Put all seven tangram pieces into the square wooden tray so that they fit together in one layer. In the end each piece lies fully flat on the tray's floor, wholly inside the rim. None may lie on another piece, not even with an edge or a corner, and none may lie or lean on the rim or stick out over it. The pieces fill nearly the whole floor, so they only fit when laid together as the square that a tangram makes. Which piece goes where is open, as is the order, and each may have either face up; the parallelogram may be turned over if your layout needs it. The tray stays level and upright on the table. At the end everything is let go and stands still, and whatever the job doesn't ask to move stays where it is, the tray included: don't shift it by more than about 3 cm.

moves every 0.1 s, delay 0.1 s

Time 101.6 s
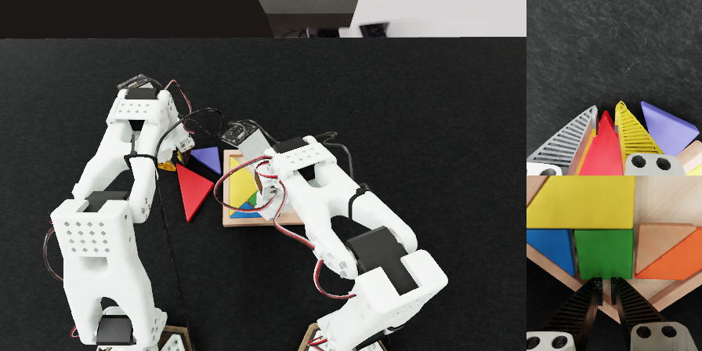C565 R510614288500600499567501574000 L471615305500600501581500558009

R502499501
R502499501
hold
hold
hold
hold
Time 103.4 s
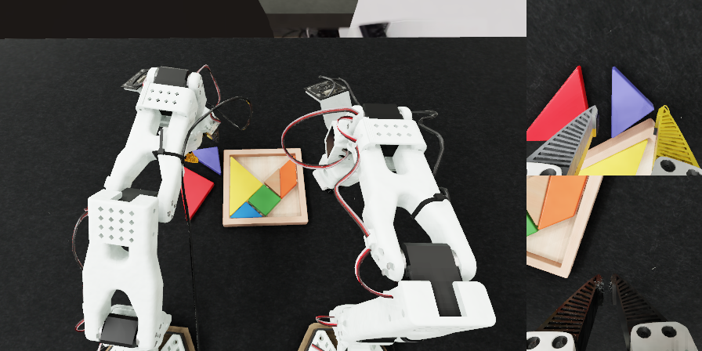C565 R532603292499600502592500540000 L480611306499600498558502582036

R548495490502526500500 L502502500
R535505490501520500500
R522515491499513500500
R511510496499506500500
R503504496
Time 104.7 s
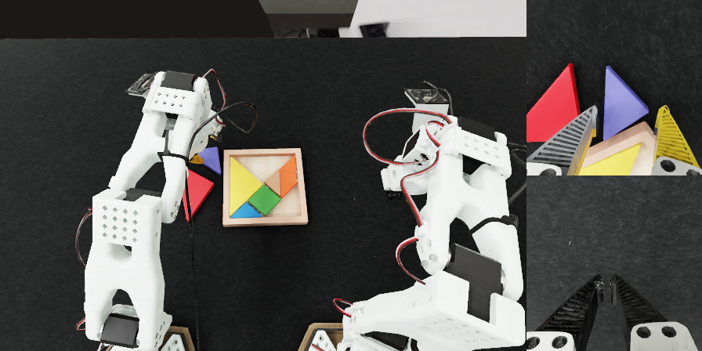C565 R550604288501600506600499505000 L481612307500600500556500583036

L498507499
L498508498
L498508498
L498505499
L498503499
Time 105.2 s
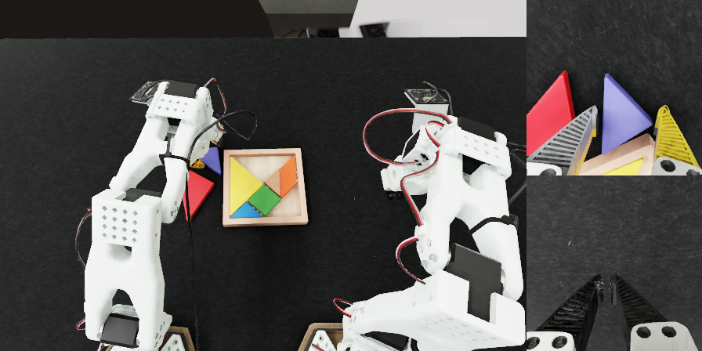C565 R550604288500600505600499505000 L481616307500600499556501583036

L498502499
L498501499
hold
hold
hold
L499501500499501500483
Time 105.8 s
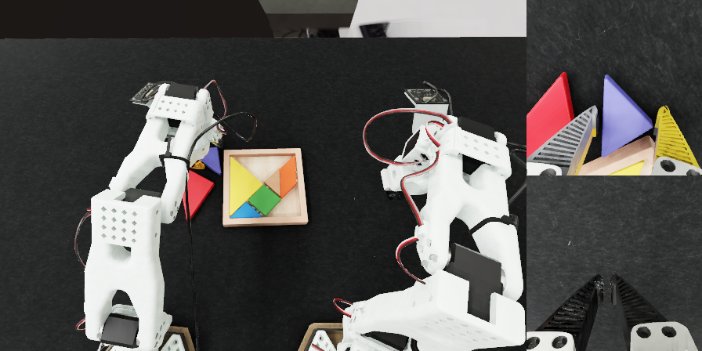C565 R550604288500600505600499505000 L481616307500600500556500583036

L499500500499500500483
L499500500499500500487
L499501500500500500487
L499501500499500500487
hold
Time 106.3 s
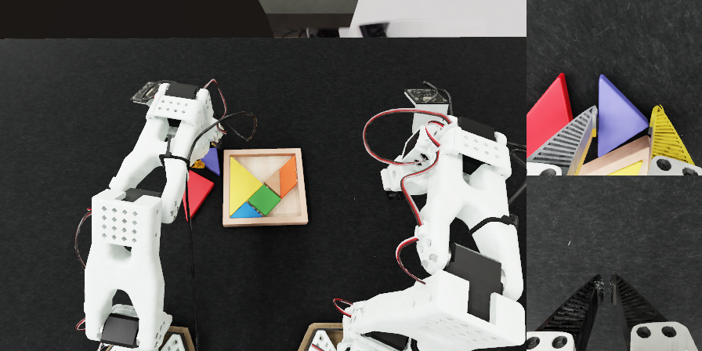C565 R550604288500600505600499505000 L481616307500600500556500583032

hold
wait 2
L500497500501500500490
L500494501
L501487502
L501483501
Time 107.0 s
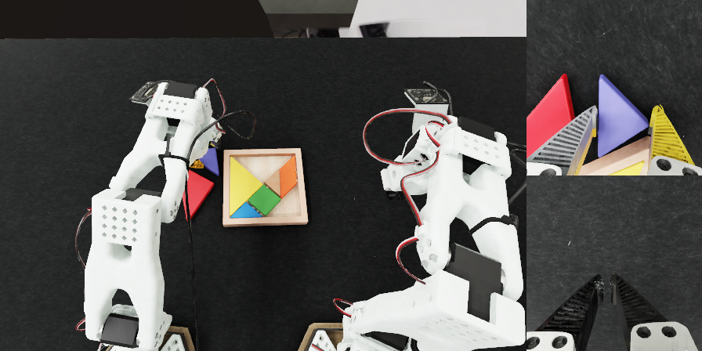C565 R550604288500600505600499505000 L480615307499600499556501583032

L514480499502513500490
L526481495503527500490
L533487488501538500490
L538490484500544500490
L536493483502545500490
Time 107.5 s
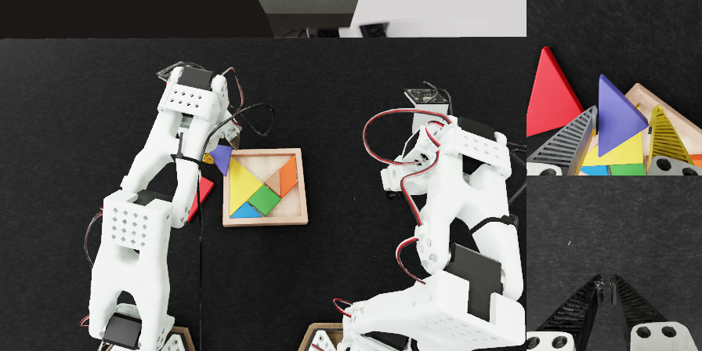C565 R550604288500600505600499505000 L488608304499600498584502554032

L536494484504546499490
L534497480502545500490
L532499477502545500490
L529501476502546500490
L527503474501546500490
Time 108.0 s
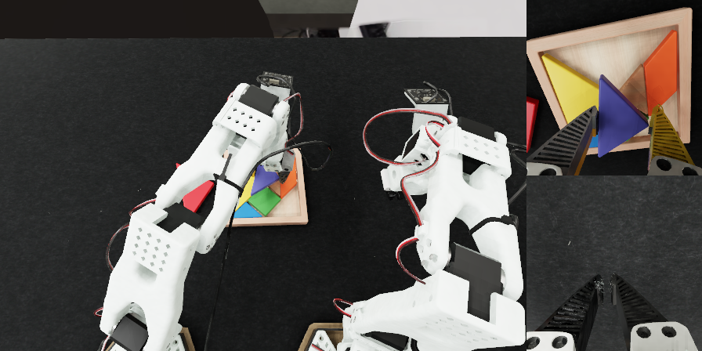C565 R550604288500600505600499505000 L504607294499600500596501472032

L521508480501534500490
L515512486501522499490
L508507492501511499490
L504500496501504500490
L504497499
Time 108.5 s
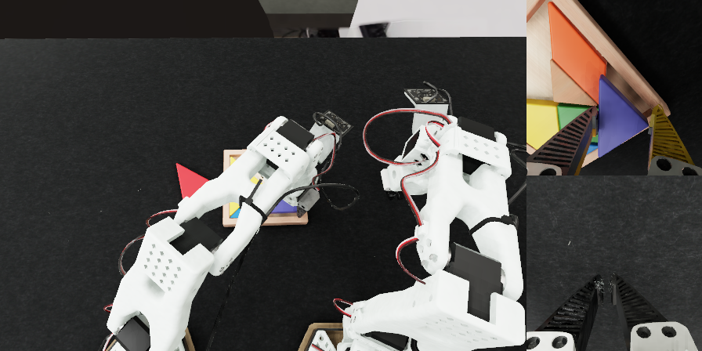C565 R550604288500600505600499505000 L510611287499600500575501434032

L504498499
L503498499
L503499499
L503498499
L502499500
L502499500
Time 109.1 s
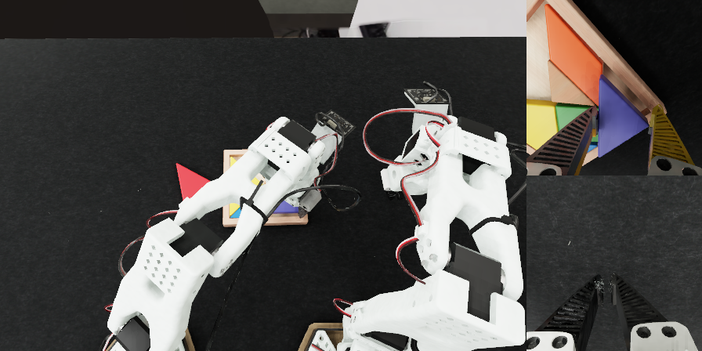C565 R550604288500600505600499505000 L511611287499600501574501433032

L501500500
hold
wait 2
L500503500
L499505499499501501490
L499505499
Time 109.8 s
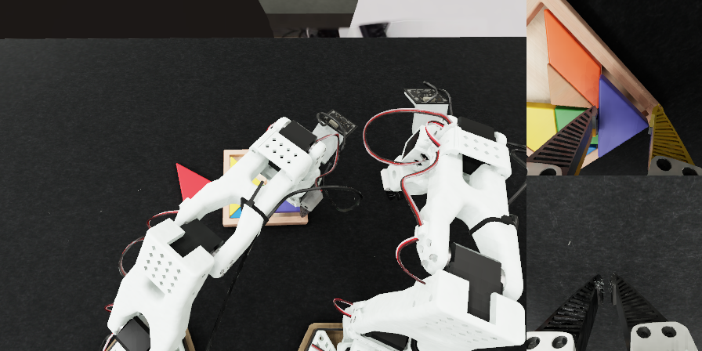C565 R550604288500600505600499505000 L512611287500600502574501433032

L499505499
L499503500
L499502499
L499502499
hold
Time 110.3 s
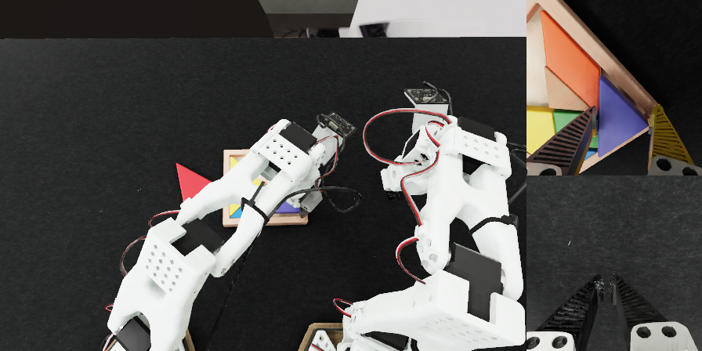C565 R550604288500600505600499505000 L512612287500600502574501432032

hold
hold
L500501500499498500490
L500501500500497500490
hold
hold
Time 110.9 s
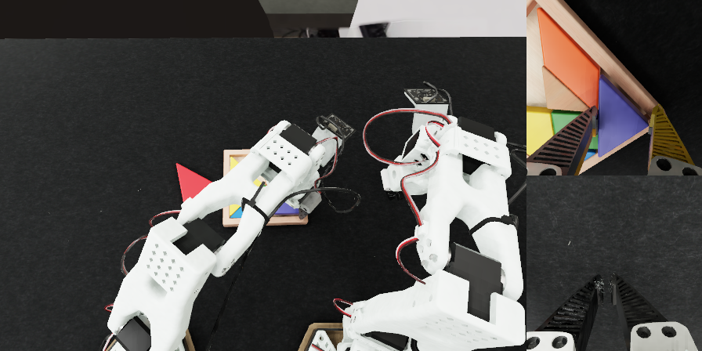C565 R550604288500600505600499505000 L511613287499600501574501432032

hold
hold
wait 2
L500500500500499500514
L500500500500499500506
hold
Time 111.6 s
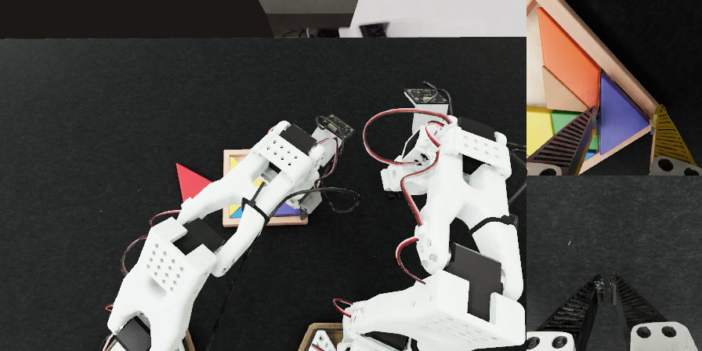C565 R550604288500600505600499505000 L511613287499600501574501433037

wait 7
L500497500
L500495500
L500493500
L500491500
L497491507501485499486
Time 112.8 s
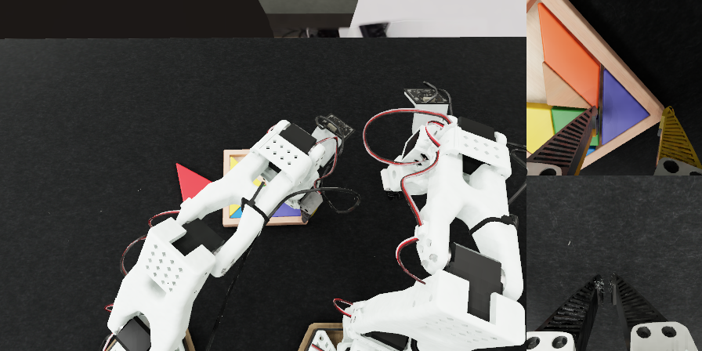C565 R550604288500600505600499505000 L511612287499600500574501433039

L494492514501470499486
L493494519501459498478
L492496521502451497485
L492498522503451496479
L492499524503450495485
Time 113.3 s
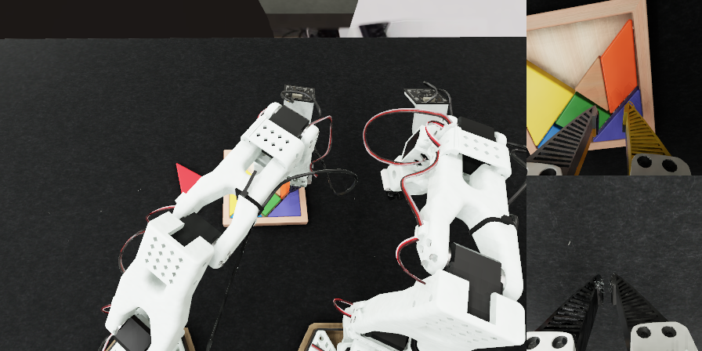C565 R550604288500600505600499505000 L510609293502600504600499493010

L489502523502450495494
L487503521501450494500
L488507515500463496500
L491510510500477498500
L494507505499488499500
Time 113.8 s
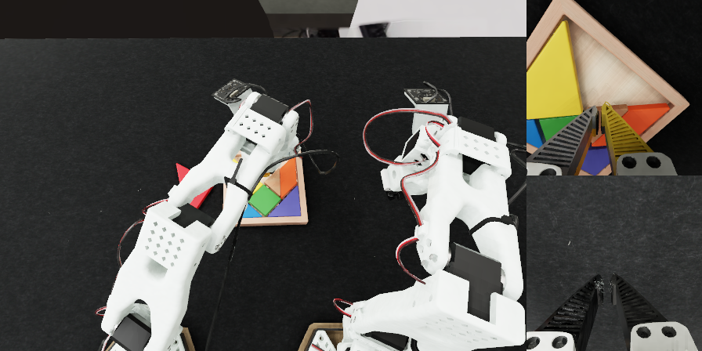C565 R550604288500600505600499505000 L507611301504600508574492567000

L496502503500496500500
L497500502
L497500502
L497500502
L497501502
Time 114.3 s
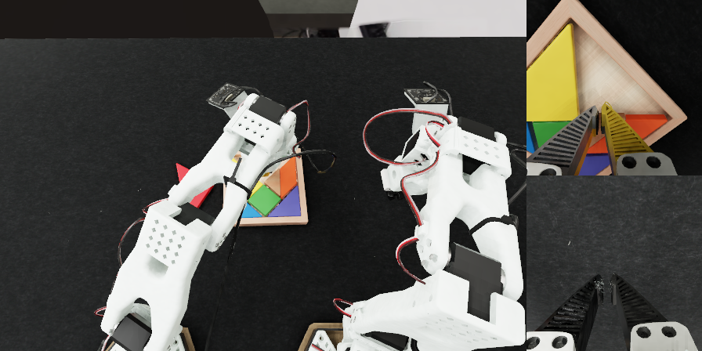C565 R550604288500600505600499505000 L506611302504600508569491572000

L498500501
hold
hold
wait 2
L500500500501502500500
L500500501501503500500
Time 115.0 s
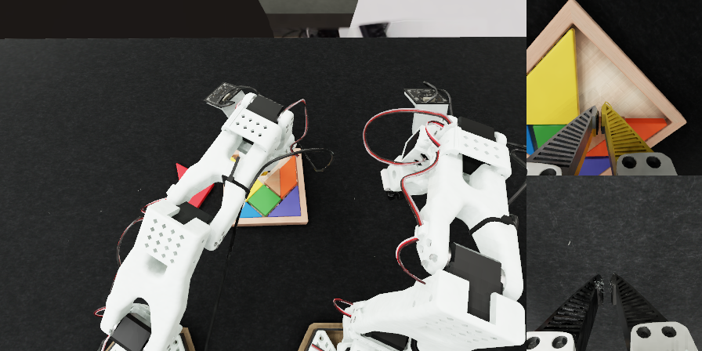C565 R550604288500600505600499505000 L505612302504600508569491572000

L500504501
L500508500500501500500
L500506499
L500503499
L509499494
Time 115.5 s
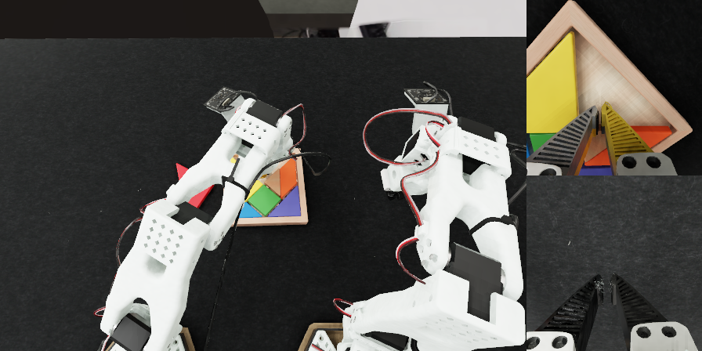C565 R550604288500600505600499505000 L505614302504600508568491573000

L517497488501501499500
L513497491
L508499495501503499500
L493501504500502501500
L484501509
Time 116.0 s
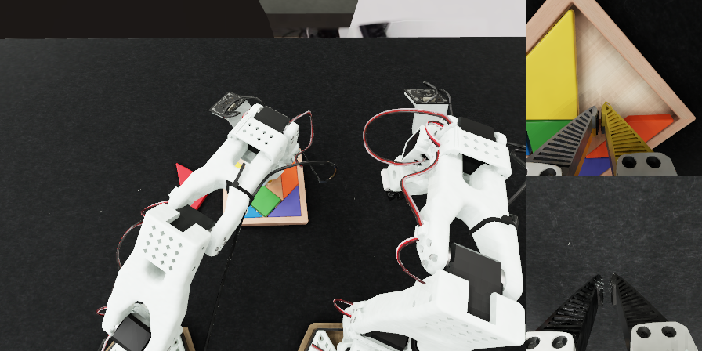C565 R550604288500600505600499505000 L507614301505600509568491573000

L486501508500502501500
L487500509
L490500508
L490499508
L493500505
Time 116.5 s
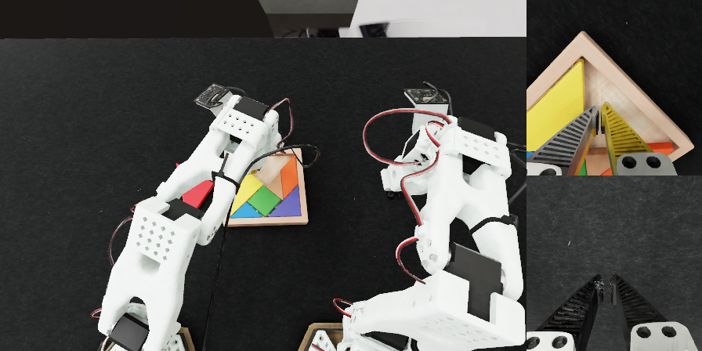C565 R550604288500600505600499505000 L501614305504600509568491572000

L495499501
L496498497502501500500
L497498497
L498499498
hold
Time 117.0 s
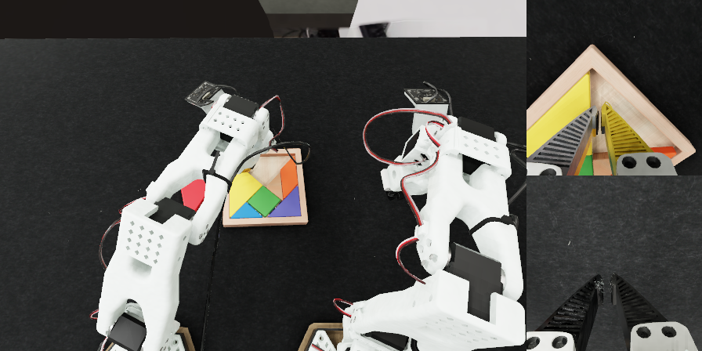C565 R550604288500600505600499505000 L499613305504599510568490573000

L502502499
L505503498499501501500
L507501498499501501500
L505502498
L502501499
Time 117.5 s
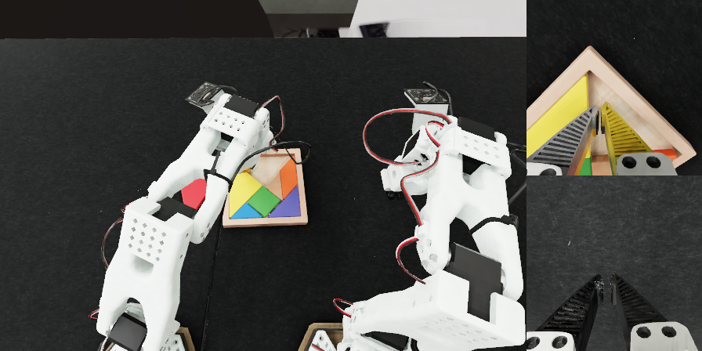C565 R550604288500600505600499505000 L499614305503600509568491573000

hold
L502500499
L502500499
L502500499
hold
L501497500
L501494501501501500500
L501493501
L501492500
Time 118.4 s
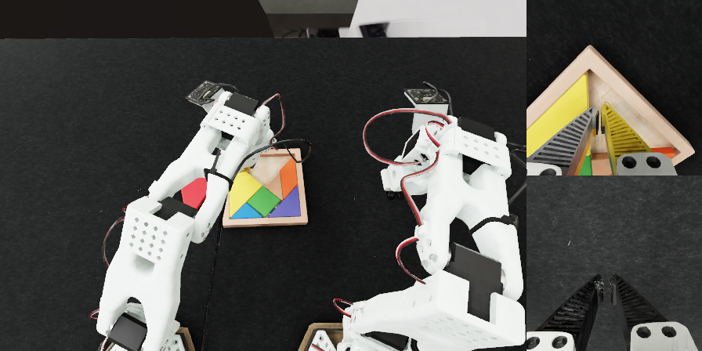C565 R550604288500600505600499505000 L499613305503600508568492573000

L490488496499495500514
L479483493498490500510
L474488486497489501517
L472494484497488501510
L484498489498492500507
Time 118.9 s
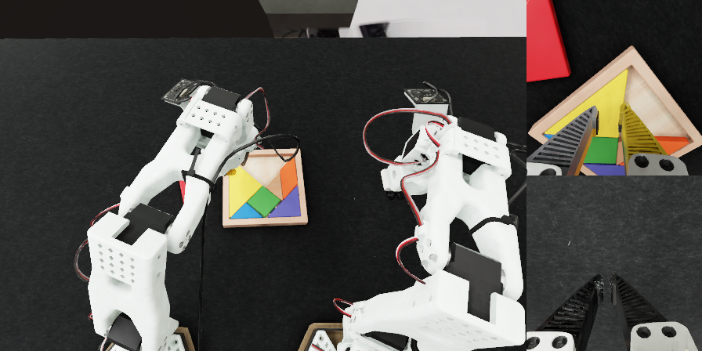C565 R550604288500600505600499505000 L493607300501600505562495579014

L488500491499494500500
L486501489499493500500
L486501489498493500500
L489501492499494500500
L492500496500496500500
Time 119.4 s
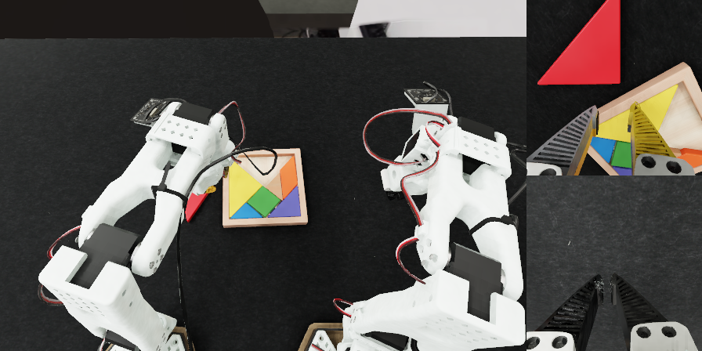C565 R550604288500600505600499505000 L486607294500600501553499585018

L494502497500497500500
L495504497500497500500
L496506497500497500500
L496505498500497500500
L495505497
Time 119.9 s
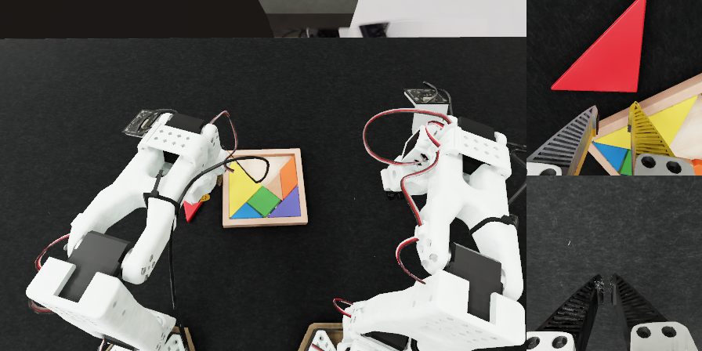C565 R550604288500600505600499505000 L484609291500600500550500586018

L496504498501497500500
L497501499
L498500501
L498500501
L498500501
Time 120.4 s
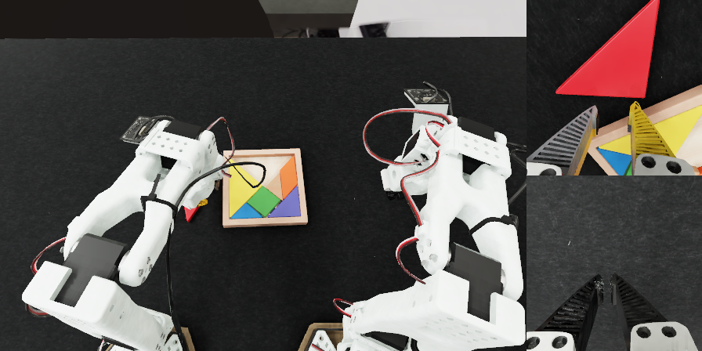C565 R550604288500600505600499505000 L483611291500600500549500587018

hold
hold
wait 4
L500502499499500500500
L499505499
L499512499
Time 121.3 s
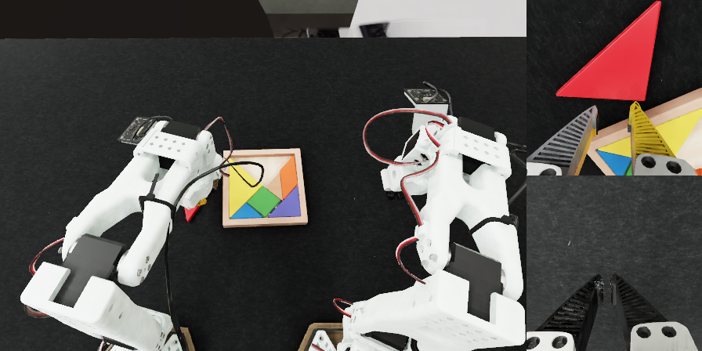C565 R550604288500600505600499505000 L483611291500600501548500588018

L500515499
L500512498497500501500
L500505499
L500502499
L497500501500502500500
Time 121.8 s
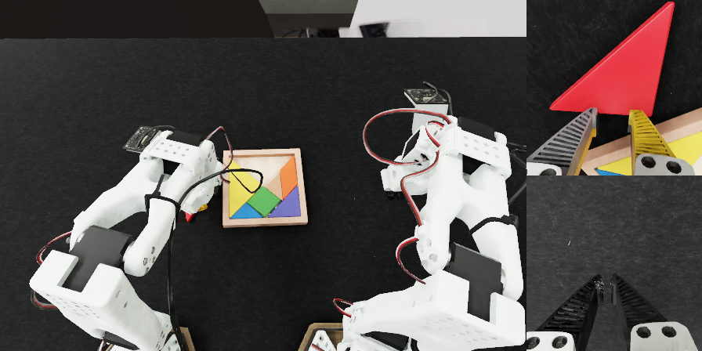C565 R550604288500600505600499505000 L483615290499600499547501588018

L494500503
L494499504500502500500
L494500504
L494501504
L494500504
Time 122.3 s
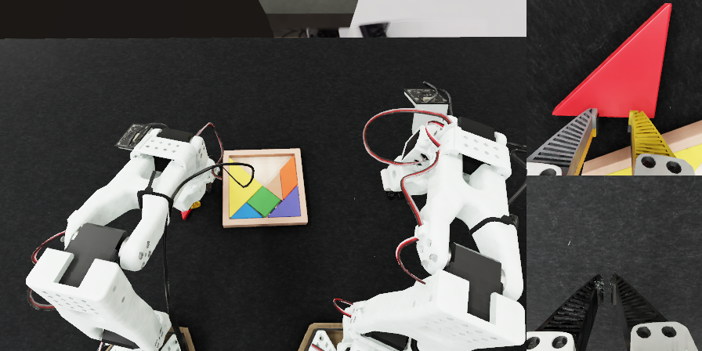C565 R550604288500600505600499505000 L480616292499600499547501588018

L496500502
L498500502
hold
hold
hold
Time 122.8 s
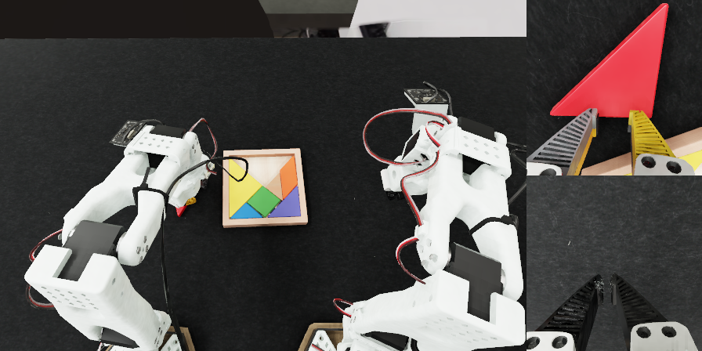C565 R550604288500600505600499505000 L478616293500600500547500588018

hold
hold
hold
L504499498
L506498496
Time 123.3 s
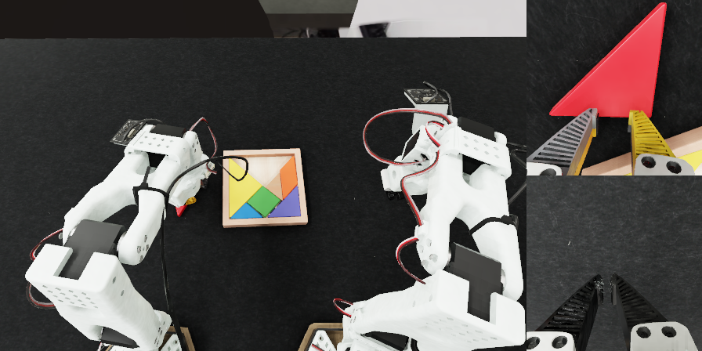C565 R550604288500600505600499505000 L478616293500600500548501588018

L505493498
L503489501501500500500
L502491503501488500516
L501494503500476500516
L500497504500466500527
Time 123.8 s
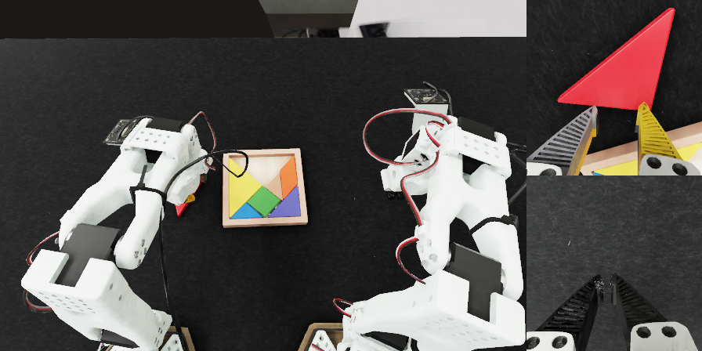C565 R550604288500600505600499505000 L478612293500600499535501594028

L499497506501459500519
L499498505500458500512
L499498504500457500500
L500498503501457500500
L500499502500457500500
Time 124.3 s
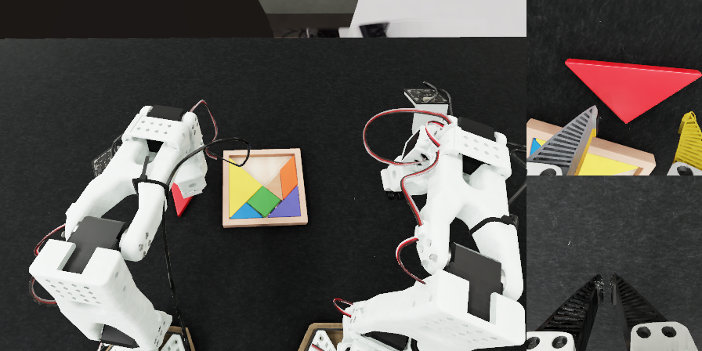C565 R550604288500600505600499505000 L476611296500600500456500590050

L501500502500457500500
L501500502500457500500
L502501501500458500500
L503501500501458500500
L503501500500457500500
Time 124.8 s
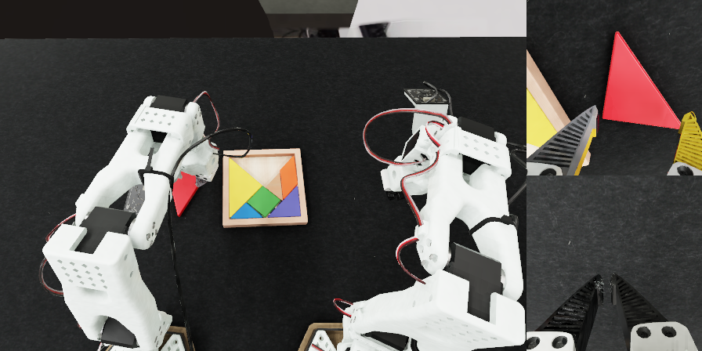C565 R550604288500600505600499505000 L475611297500600500403500526050

L504502500500457500500
L505504502501469500500
L505506503502481499500
L504504502502491500500
L504501501
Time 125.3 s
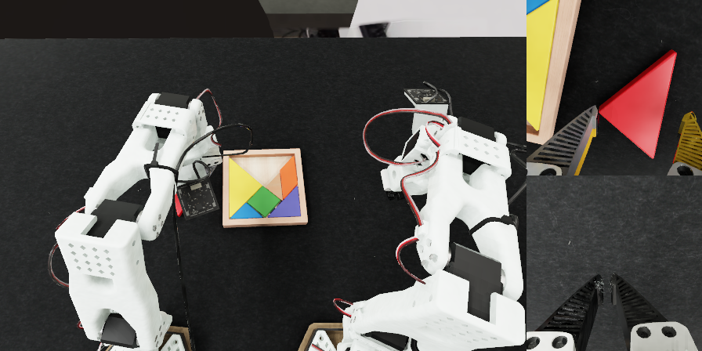C565 R550604288500600505600499505000 L476612298499600499405499468050

L504501500
L504501500
L504501500
L504500500
L502500500
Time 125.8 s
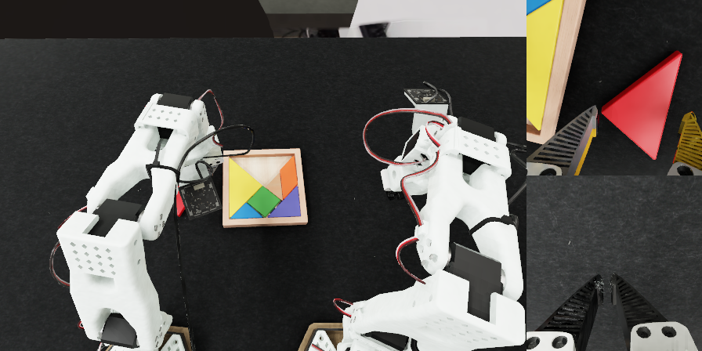C565 R550604288500600505600499505000 L476613298499600500406499467050

hold
hold
L500502499499500500500
L500505498
L500507498
L500507499
